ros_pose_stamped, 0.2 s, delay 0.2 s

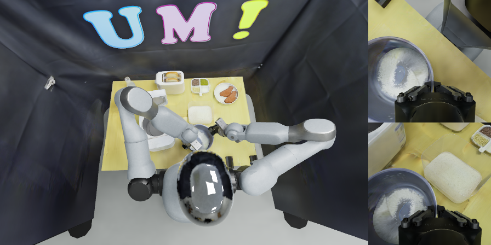R 347 -131 142, 36 32 -88, 67 -74 0, 7. L 221 14 140, -5 -4 -100, -66 75 0, 7. Camera 12 42 1250, 33 0 -94, -3 -100 -1
right_pose: {position: {x: 0.3473, y: -0.1306, z: 0.1424}, orientation: {x: -0.904, y: -0.346, z: -0.233, w: 0.089}}
right_gripper: {position: 0.0066}
left_pose: {position: {x: 0.2209, y: 0.0138, z: 0.1403}, orientation: {x: 0.355, y: -0.934, z: 0.009, w: 0.029}}
left_gripper: {position: 0.0067}

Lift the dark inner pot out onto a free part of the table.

right_pose: {position: {x: 0.3446, y: -0.1328, z: 0.1383}, orientation: {x: -0.906, y: -0.345, z: -0.228, w: 0.088}}
right_gripper: {position: 0.0000}
left_pose: {position: {x: 0.2205, y: 0.0129, z: 0.1387}, orientation: {x: 0.356, y: -0.934, z: 0.010, w: 0.031}}
left_gripper: {position: 0.0000}
